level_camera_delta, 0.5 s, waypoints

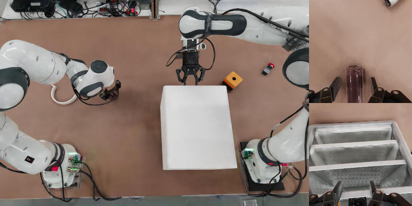R 164 817 395, 5 62 -78, 100 -4 3, 50. L -270 1020 448, -7 99 7, 70 0 72, 55. Camera 1038, -2 93 36, 100 2 0

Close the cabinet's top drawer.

R500493477499500504501 L500500499500500500499
